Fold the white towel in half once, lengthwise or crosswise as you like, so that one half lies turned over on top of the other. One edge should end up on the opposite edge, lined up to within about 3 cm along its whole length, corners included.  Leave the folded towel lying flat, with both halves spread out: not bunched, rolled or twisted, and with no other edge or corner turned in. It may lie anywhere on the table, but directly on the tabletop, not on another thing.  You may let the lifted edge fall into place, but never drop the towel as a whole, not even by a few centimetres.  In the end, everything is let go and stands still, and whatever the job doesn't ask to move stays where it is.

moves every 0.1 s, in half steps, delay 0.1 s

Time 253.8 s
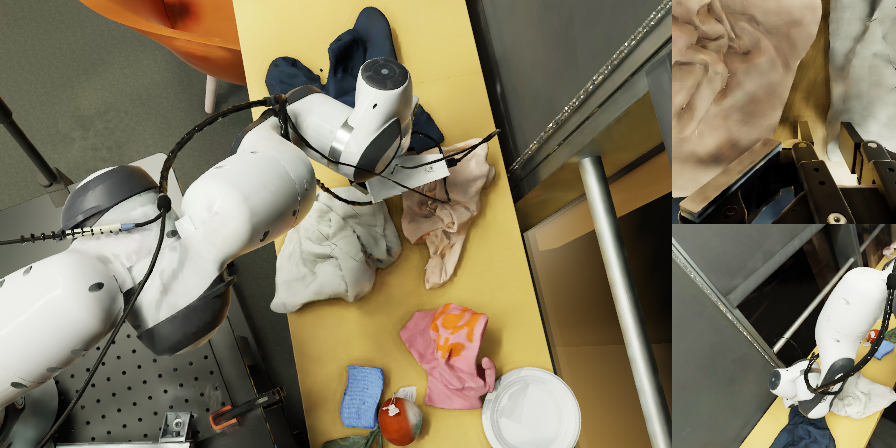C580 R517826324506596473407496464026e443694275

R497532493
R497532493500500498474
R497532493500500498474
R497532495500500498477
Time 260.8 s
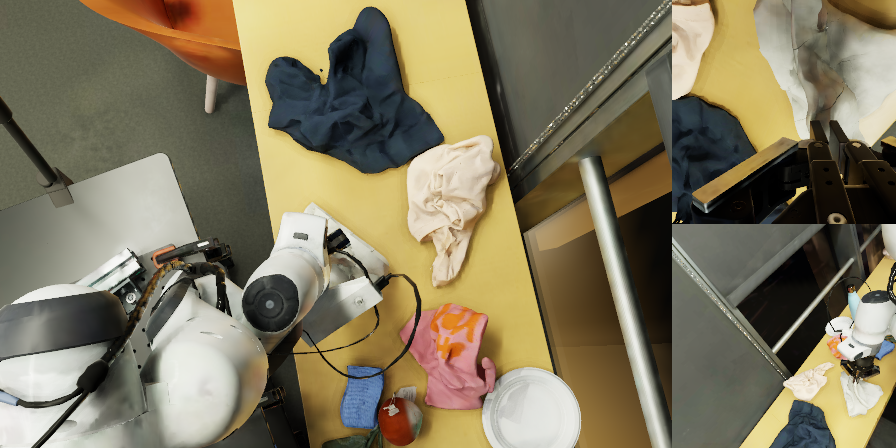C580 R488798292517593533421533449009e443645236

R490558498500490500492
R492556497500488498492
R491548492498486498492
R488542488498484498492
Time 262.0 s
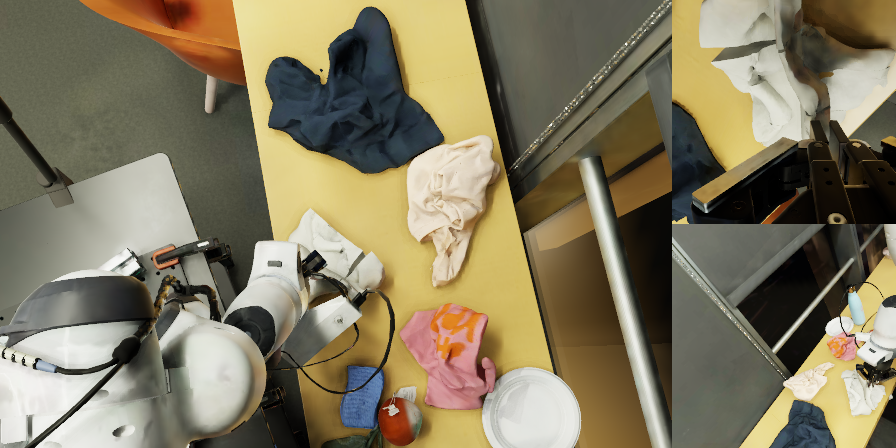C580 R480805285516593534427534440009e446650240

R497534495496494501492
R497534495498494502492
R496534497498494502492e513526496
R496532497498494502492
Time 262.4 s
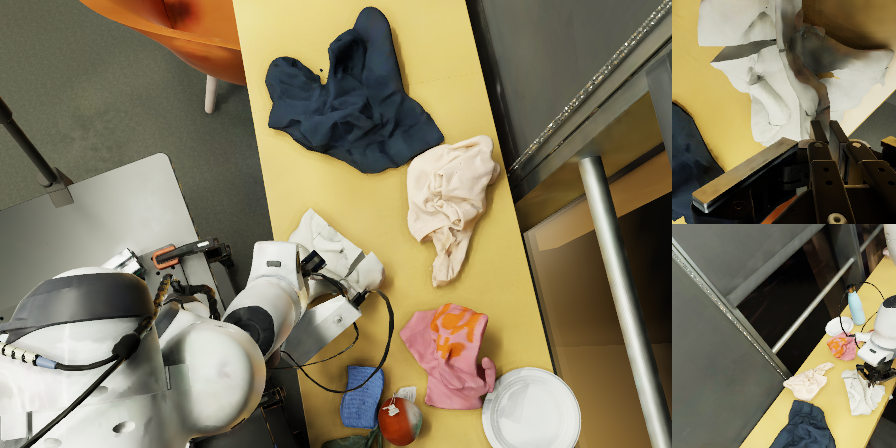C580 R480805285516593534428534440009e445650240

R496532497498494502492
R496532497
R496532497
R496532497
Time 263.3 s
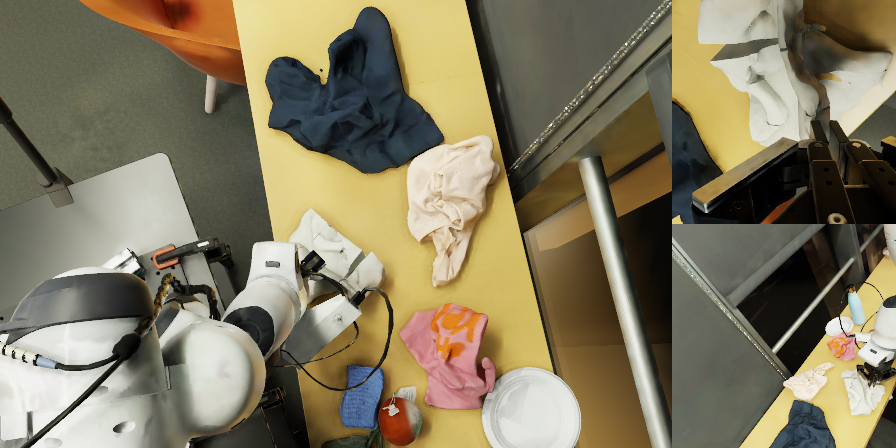C580 R480805284516593534429534438009e446650240

R498510500497498504532
R498510500497498504531
R498508502499498504521
R505484509493498505512
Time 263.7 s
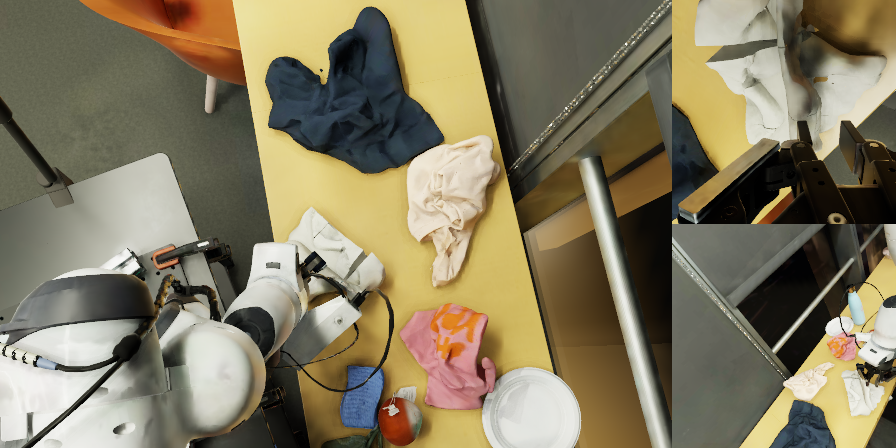C580 R480806284515593533429533438037e445649239

R511460516489496506500
R528414527480496511500
R543372532471496513500
R556338530465496512500
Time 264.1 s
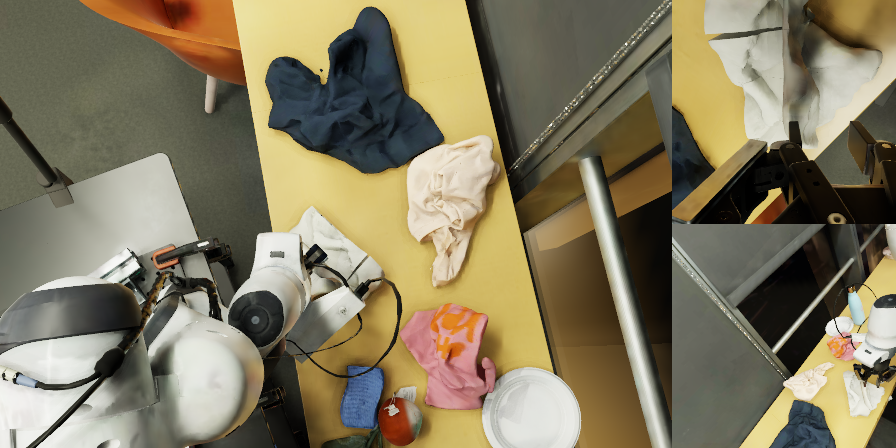C580 R480800288509596527428525435040e441643236

R561324521461498512500
R552340515464498510500
R542360517466496510500
R532392516474494508500
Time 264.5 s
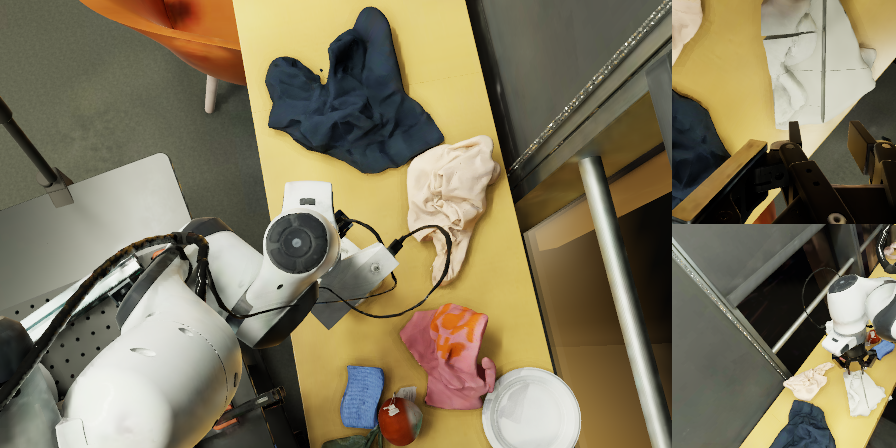C580 R488777291503600509427508432040e431630230

R528416513481496507500
R523446508489496504500
R518468503495498503500
R514482502
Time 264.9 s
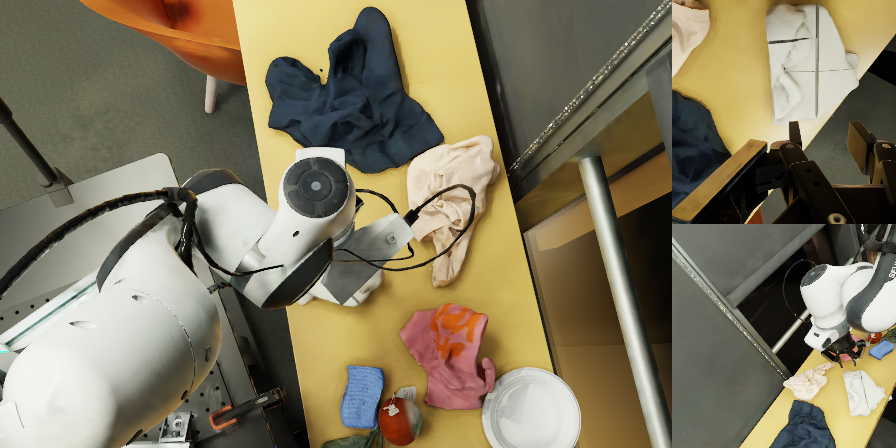C580 R490768292501600501427501431040e426625232

R512486502
R514486502
R513486504
R513486504
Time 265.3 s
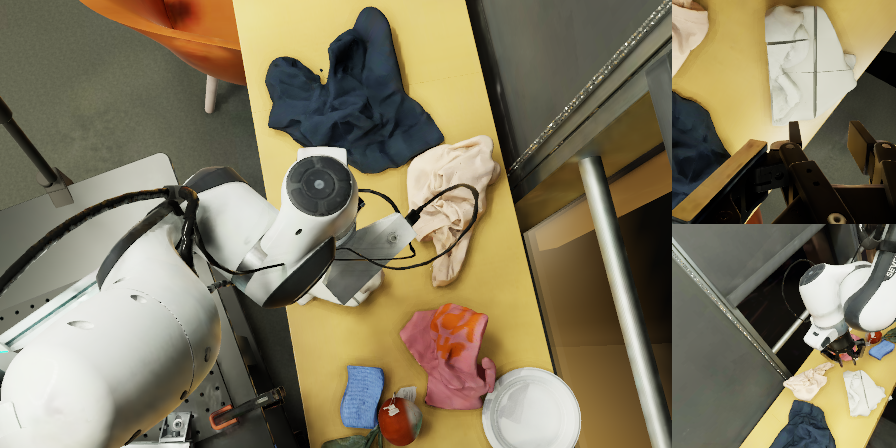C580 R490768292501600500427501431040e426625232

R511488506
R509490506
R509490506
R509490506
R509490506
R509490506
R509490506
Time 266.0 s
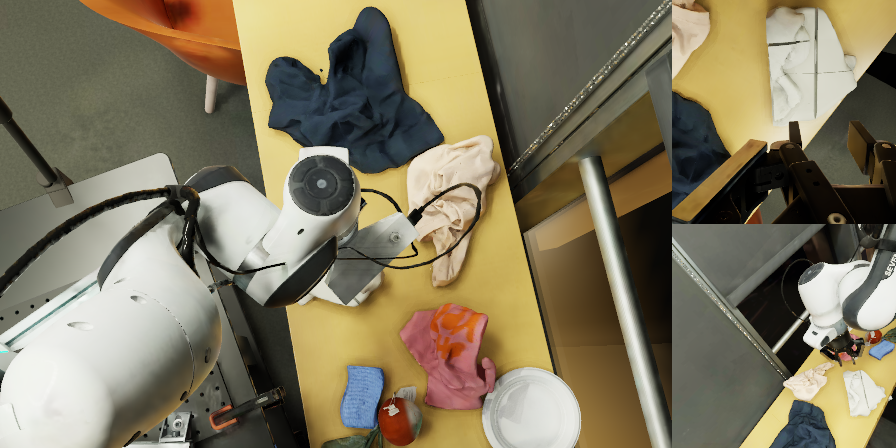C580 R491767292500600500428501431040e426625232

R506494503
hold
hold
hold
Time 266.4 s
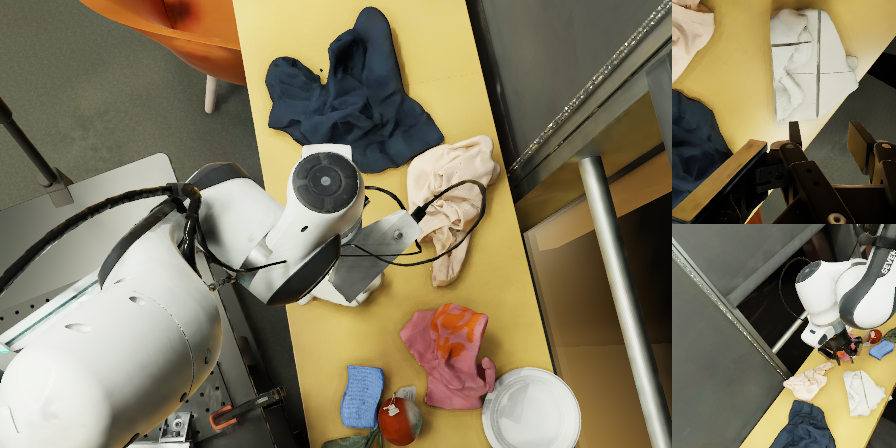C580 R492767292500600500428501431040e426625232

hold
hold
hold
hold
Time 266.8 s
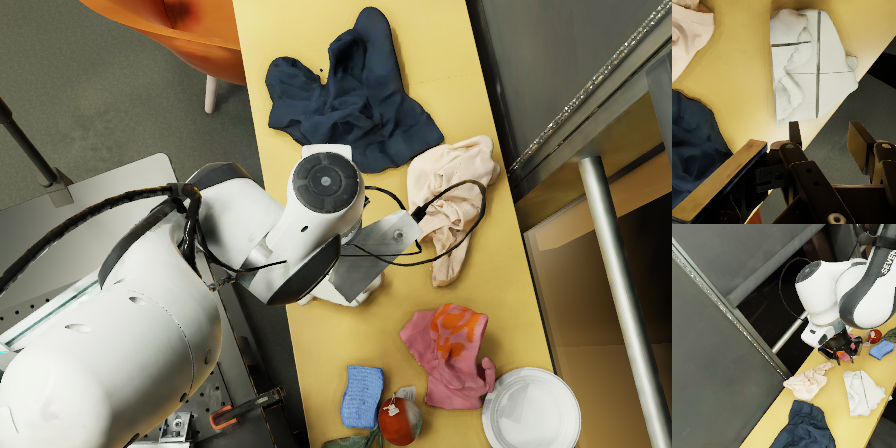C580 R492767292500600500428501431040e426625232

hold
hold
hold
hold
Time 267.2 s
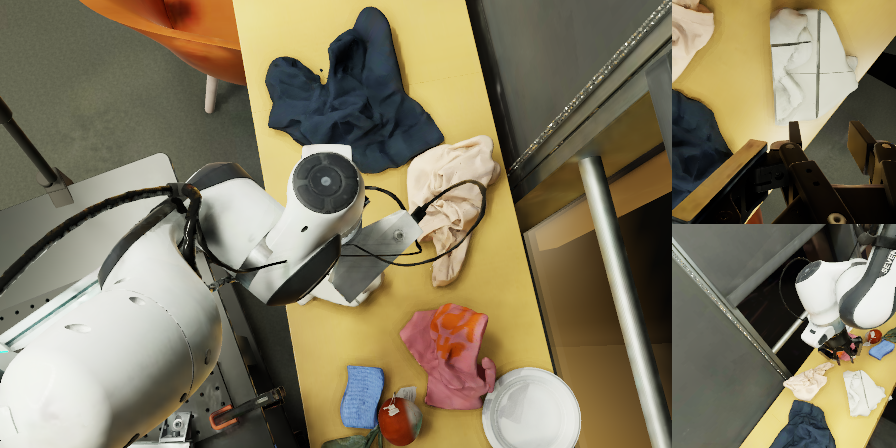C580 R492767292500600500428501431040e426625232

hold
hold
hold
hold
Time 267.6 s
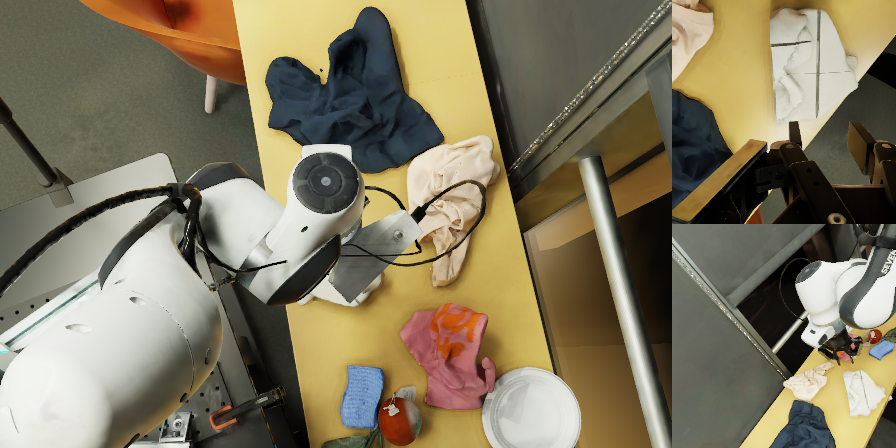C580 R492767292500600500428501431040e426625232

done
